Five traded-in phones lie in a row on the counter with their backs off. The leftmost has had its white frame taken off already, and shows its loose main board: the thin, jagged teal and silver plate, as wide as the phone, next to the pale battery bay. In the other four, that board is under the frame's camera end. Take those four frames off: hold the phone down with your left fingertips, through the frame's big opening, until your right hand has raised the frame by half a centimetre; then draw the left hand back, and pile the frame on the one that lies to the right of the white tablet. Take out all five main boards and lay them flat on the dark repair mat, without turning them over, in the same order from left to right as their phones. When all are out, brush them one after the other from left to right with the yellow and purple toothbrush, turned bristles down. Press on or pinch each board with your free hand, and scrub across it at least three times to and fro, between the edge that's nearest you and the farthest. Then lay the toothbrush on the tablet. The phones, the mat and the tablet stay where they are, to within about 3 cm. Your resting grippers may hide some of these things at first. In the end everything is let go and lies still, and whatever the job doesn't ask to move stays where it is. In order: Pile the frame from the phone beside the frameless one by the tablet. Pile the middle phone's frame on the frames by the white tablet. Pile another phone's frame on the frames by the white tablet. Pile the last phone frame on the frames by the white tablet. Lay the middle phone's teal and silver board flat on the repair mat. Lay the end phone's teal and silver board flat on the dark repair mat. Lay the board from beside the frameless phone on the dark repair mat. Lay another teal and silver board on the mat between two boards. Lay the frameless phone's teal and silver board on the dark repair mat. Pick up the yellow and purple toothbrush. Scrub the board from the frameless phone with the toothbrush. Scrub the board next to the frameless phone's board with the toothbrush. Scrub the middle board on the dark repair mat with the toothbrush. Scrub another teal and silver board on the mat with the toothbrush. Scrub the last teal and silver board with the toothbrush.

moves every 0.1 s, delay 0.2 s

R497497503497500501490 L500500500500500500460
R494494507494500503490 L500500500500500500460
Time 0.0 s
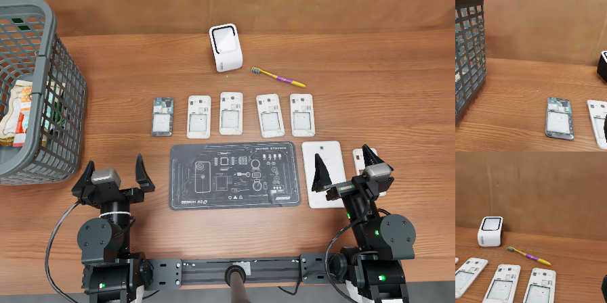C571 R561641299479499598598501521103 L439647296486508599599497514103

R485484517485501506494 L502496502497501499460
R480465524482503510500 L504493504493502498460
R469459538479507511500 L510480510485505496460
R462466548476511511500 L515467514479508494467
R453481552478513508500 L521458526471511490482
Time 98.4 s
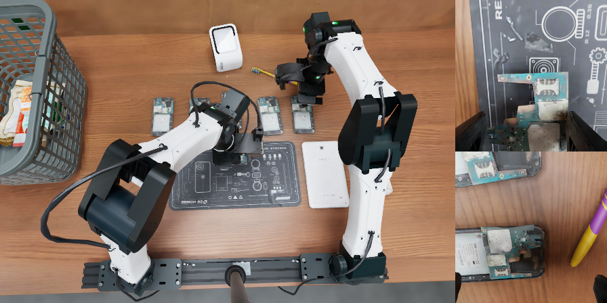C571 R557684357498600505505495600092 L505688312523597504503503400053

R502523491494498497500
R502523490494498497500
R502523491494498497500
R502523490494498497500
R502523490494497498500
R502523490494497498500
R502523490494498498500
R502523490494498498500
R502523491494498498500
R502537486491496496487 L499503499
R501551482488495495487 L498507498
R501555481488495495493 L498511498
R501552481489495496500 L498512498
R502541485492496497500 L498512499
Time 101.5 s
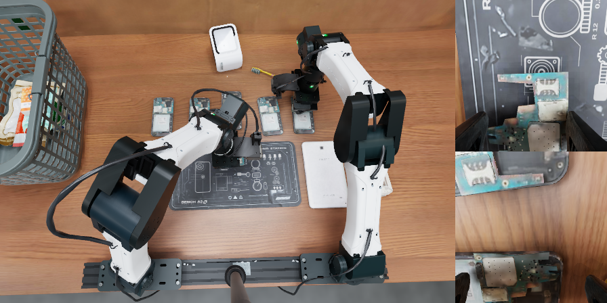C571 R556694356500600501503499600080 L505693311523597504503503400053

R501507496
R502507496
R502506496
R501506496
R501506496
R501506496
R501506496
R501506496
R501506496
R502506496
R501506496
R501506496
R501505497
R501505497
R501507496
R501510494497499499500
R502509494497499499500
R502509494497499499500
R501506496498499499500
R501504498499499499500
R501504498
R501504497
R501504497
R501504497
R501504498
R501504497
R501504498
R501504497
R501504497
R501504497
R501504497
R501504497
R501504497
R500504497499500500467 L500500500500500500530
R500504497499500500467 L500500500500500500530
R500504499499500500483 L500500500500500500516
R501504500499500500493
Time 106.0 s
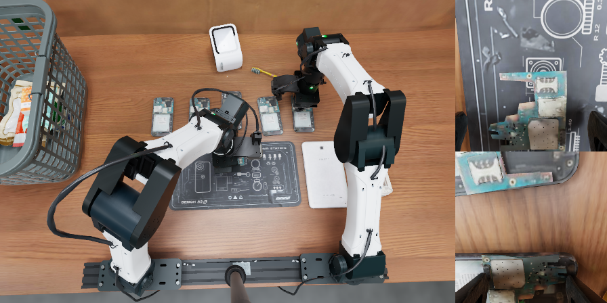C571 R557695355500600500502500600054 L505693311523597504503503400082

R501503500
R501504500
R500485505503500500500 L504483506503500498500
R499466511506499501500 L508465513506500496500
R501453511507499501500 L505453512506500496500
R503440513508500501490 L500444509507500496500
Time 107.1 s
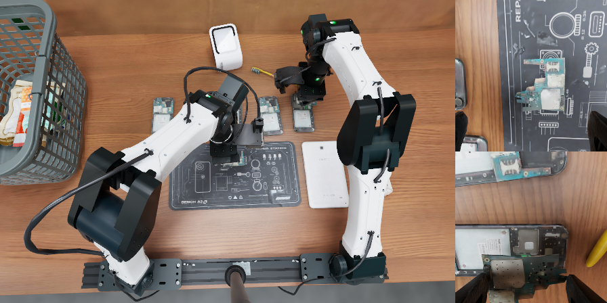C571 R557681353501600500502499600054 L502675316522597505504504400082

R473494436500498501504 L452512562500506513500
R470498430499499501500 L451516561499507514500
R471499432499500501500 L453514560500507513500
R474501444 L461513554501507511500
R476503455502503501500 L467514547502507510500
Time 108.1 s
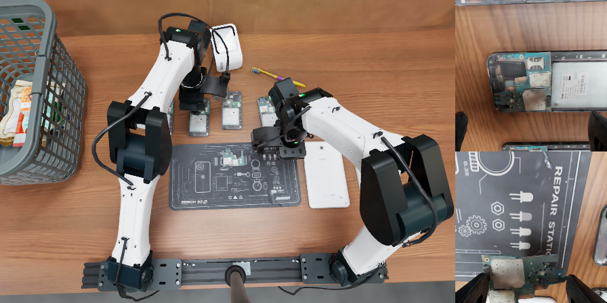C571 R540688313501600500494500600054 L478686352501600501497501400082

R498503501 L499506503
R499503501 L499504502
R499503501 L499504502
R499503501 L498504501
R499503501500502500490 L498504501
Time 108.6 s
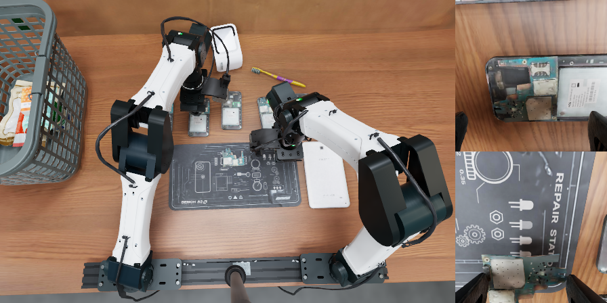C571 R540688313501600501496499600054 L479687353501600501497501400082

R499503501500502500504 L498504501
R499502500 L498504501
R499502500 L498504501
R499502501 L498504501
R499502501499501501490 L499504501
R499502501499501501504 L498504500
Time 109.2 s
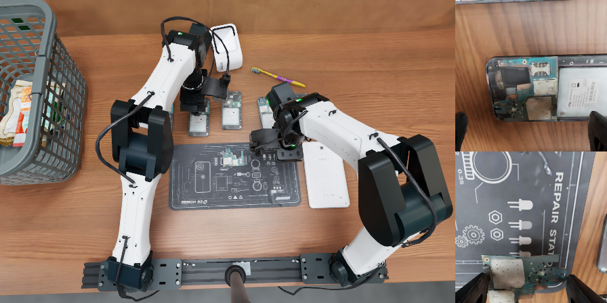C571 R540689313501600501496499600054 L479687353501600502496502400082

R499502501 L499504500
R498502501 L499504500
R498501501 L499504500
R499501501 L499504500
R499501501 L499504500
R498501501 L499504500
R498501501 L499504500
R498502501 L499504499
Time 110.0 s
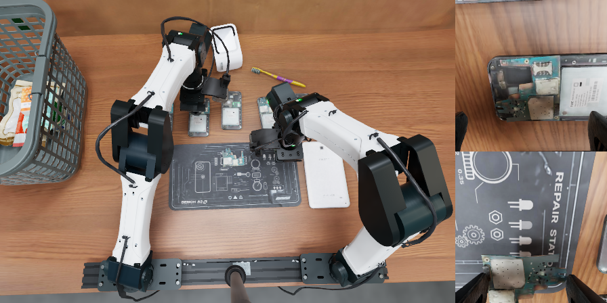C571 R540689313501600501496499600054 L478687353500600502496502400082

R499501501 L499503499
R499501501 L499502499
R498502501 L499502499
R498502501 L500502499
R499501501 L499502498
R499501501 L499502498
R498505500 L499505500500498500500
R498509498 L498509502499497500500
R498514497 L498514501499496500500
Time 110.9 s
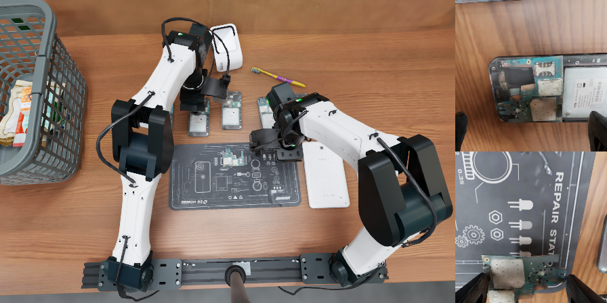C571 R540689313501600501496499600054 L478688354500600503495503400082

R499516495 L498516502499495500500
R498515496 L498513502500495500500
R498513497 L497512499499496500500
R498509498 L496509497498497501500
R498506498 L496507496498497501500
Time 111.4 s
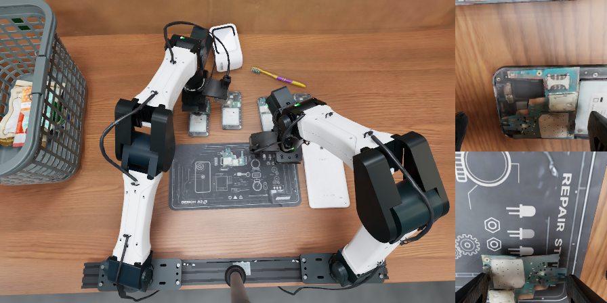C571 R540693312501600502496499600054 L479692355501600504497504400082

R498503498 L496505496498497500500
R497503499 L496503496498497500500
R497503499 L497503497498497500500
R497503499 L497502497499497500500
R498503499 L497502497499497500500
R498503499 L497502497499497500500
R498502499 L497501498
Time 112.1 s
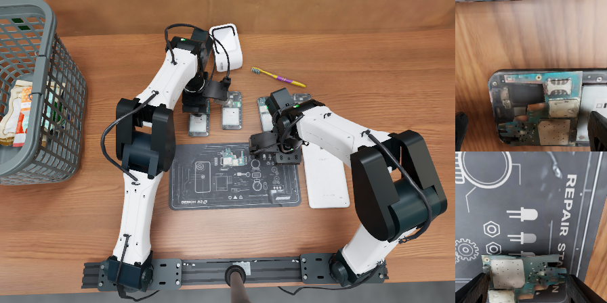C571 R540694312501600501496499600054 L479694355500600503497503400082

R498502499 L497501498
R498502499 L497501498
R498502499 L497501498
R498502499 L497501498
R498502499 L497501498
R498501499 L497501498
R498500499 L497501498
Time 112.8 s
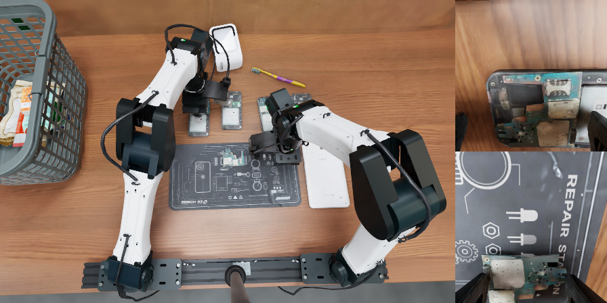C571 R540695312501600501497499600054 L479694355500600503497503400082

L497501498
L497501498
L498501498
L498501498
R499500500500499500529 L498501498499499500464
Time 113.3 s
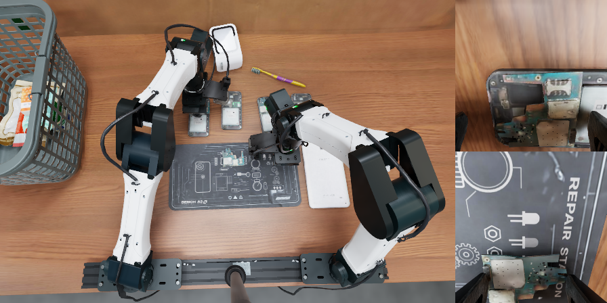C571 R539695312501600500497500600054 L478694355500600503498503400082

R500500500500499500529 L498501498499499500464
R500500500500499500517 L498500499499499500483
L498500500500500500494
L498500500500500500494
L498500500500500500494
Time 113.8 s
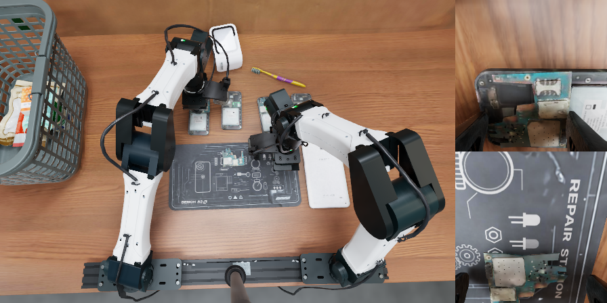C571 R539695312501600500496500600081 L478694354500600502499502400053

hold
L498500500500499500504
L498500500
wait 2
L498500500500500500490
L498500500
L498500500500500500504
R497484508503500501500 L499481505503499499500
R494469515507500503500 L501461510506499498500
R498455516508501503500 L496449510507500498500
R502444516508501503500 L492438511508500498500
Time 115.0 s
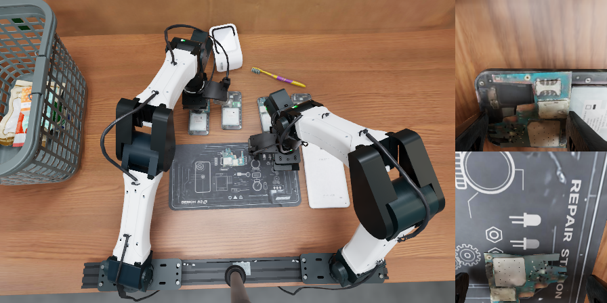C571 R539694311501600499496501600081 L478694354500600502499502400053

R506443519508500503500 L489438505507500498500
R510449523508500503500 L489439501508501498500
R509463536506500502500 L495453483507501498500
R504474546505499501500 L501467463505501499500
R496487562503498501500 L509482442502501499500
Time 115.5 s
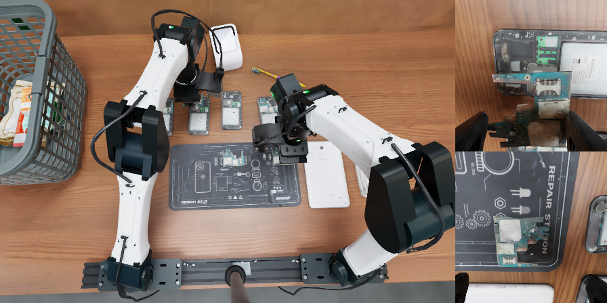C571 R542679315500600501496499600081 L473681352500600503502503400053

R494501567499497500500 L514490430500500500500
R492507570498497500500 L520493425
R491507571500497500500 L521494427501500500500
R488508562 L521497442
R487510553503498501500 L522500455503498499500
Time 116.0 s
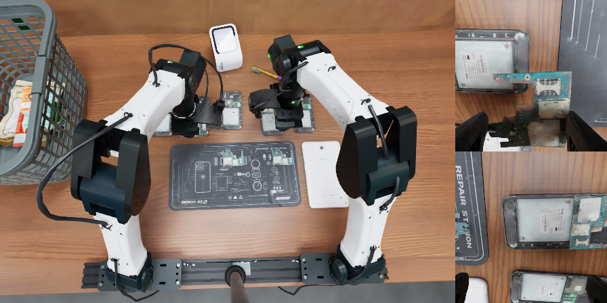C571 R538680341501600498491502600081 L476682322499600500501500400053

R487514533 L523507476503498499500
R486519521503500501500 L522512488503498499500
R488514509 L518509498503498499500
R489508507 L513508498
R491501506503501501500 L508505499
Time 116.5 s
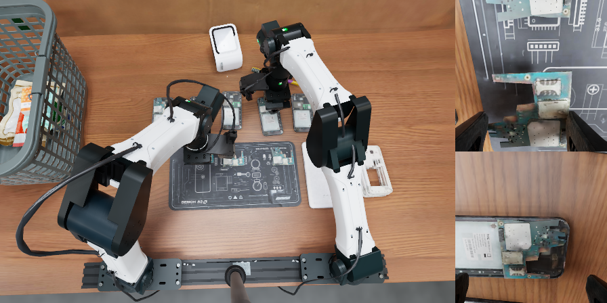C571 R533689353501600497489503599081 L483687311500600503503503400053

R495498505503502501500 L506502499
R497497505502502500500 L505499500
R499498502 L505499500
R498497503 L506499500
R498497503 L505499500
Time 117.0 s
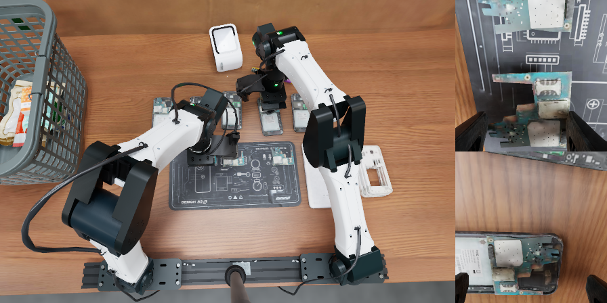C571 R531690354501600499488501599081 L484689311500600502504502400053

R498497504 L506499500
R498497504 L506499500
R498497504 L505499500
R498497504 L505499500
R498497504 L505499500
R498497504 L505499500
R498497504 L505499500
R498496504 L505499500
R498496504 L503499501
R498496504 L502498502
R498496504 L502498502
R498497504 L502498502
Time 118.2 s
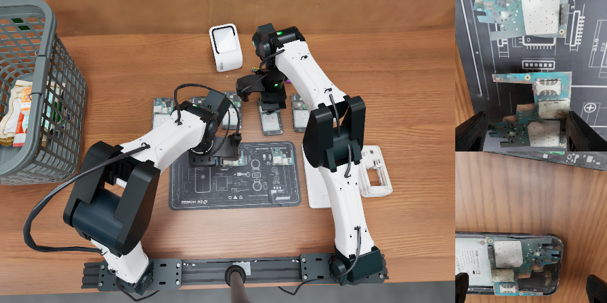C571 R531691354500600499488501599081 L485689310499600502503502400053

R498496504 L502498502
R498496504 L502498502
R498497504 L502498502
R498497504 L501498502
R498496504 L501498503
R498497504 L501498503
R498496504 L501498503
R498496504 L501497503
R498496504 L501497503
R498501502 L502501503
R497505501502501500500 L502505503
R498510498 L503509504
R499509496 L502511502501501500500
R499505498 L501510500
R499504499 L499510498
R499504499 L498508496
R499504499 L497507494
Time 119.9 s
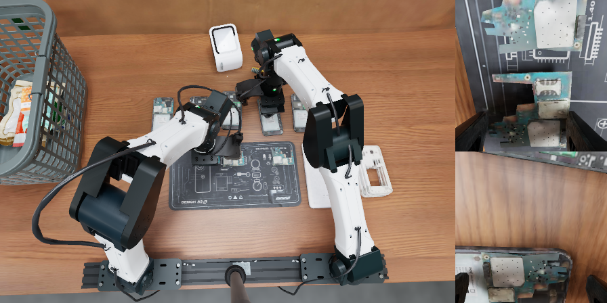C571 R531695353500600499488501599081 L486692312500600504503504400053

R500504499 L497505495
R500504499 L497504495
R499504499 L498504495
R499504499 L498504495
R500504499 L498504495
R499504499 L498504495
R499504499 L498504495
R499504499 L498503496
R499504499 L499501498
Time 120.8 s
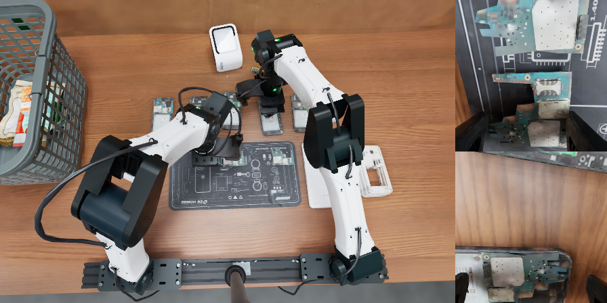C571 R531695353500600500488500599081 L486694311500600503503503400053

R499504499
R499504499
R499504499
R500504499500501499465 L500500500500500500530
R500504499500501499465 L500500500500500500530
R500504499500501499482 L500500500500500500516
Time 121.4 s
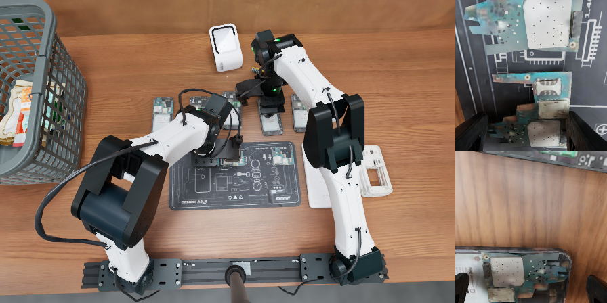C571 R531695353500600499488501599065 L486694311499600503503503400066

R500504499500501499493
R500504499500501499493
R500504499500501499493
R500504499
R501504499
R501504499
R500504499
R500504499499501499504
R500504499
R500504500500501499490
R500503500
R499485504503501501504 L503484507503500498500
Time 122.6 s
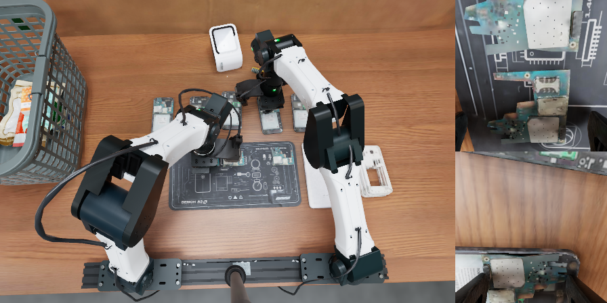C571 R531695353500600500488500599054 L486694311499600503503503400082

R497466510506501502500 L506468514506500496500
R499453509506501502500 L504454513507500496500
R500442510507501502490 L502442514507500496500
R502444506508501502490 L497441515507500496500
R504447502508501502504 L492446518507501496500
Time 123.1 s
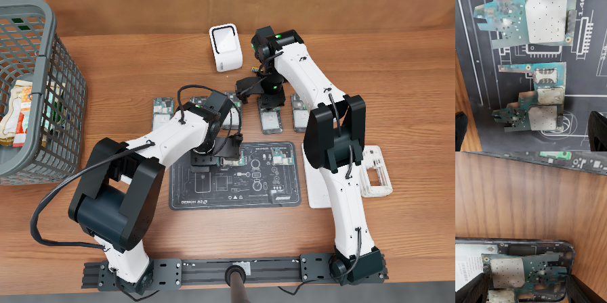C571 R531689353500600499488501599054 L486687311499600503502503400082

R501458484506502502500 L476462529505500498500
R497468466503503501500 L464474539503500498500
R492481447501504501500 L455486550502501499500
R484489434501505500500 L450499554499503500500
R482493428500507500490 L449507554497504500500
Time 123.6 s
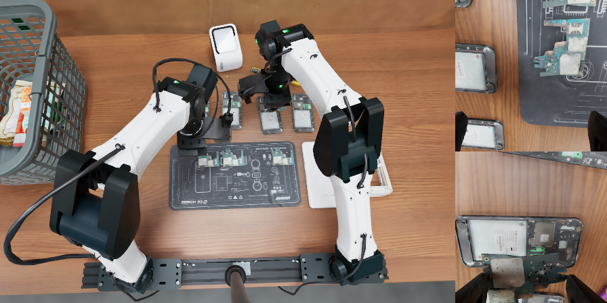C571 R531681343500600500488500599054 L476674322500600507506507400082

R483493429500508500490 L449507555497505500500
R486496443502509501504 L454501554499505499500
R486499455503509501500 L457498554501505498500
R488506474504508501500 L465500546502504498500
R489511487503507501500 L472506540502504498500
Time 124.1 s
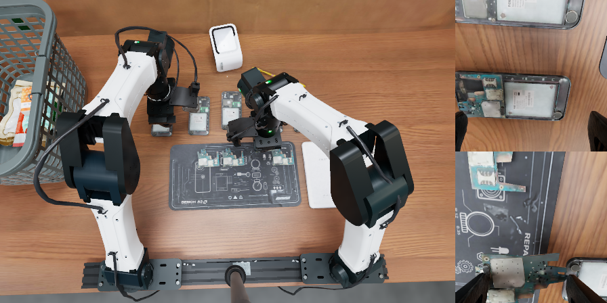C571 R524685315502600497490503599054 L455679344498600501505501400082

R493509497503506501500 L486515524501503498500
R496506500503505501500 L496521514501503498500
R499503500502504500500 L501517506
R500500499501503499490 L502513503
R500498500501503499504 L502510499
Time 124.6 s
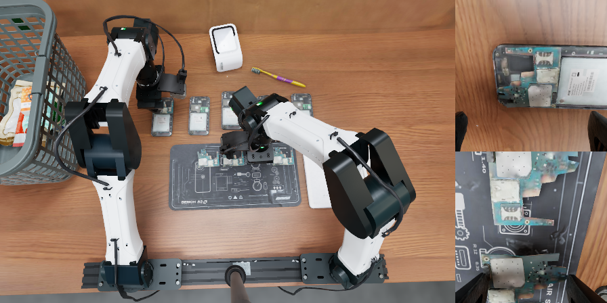C571 R521690311500600500493500600054 L449685355498600503503503400082

R500498501 L502507498
R501498501 L501505498
R501498501 L501504499
R501498501501502499490 L501503499
R501498501 L501503499
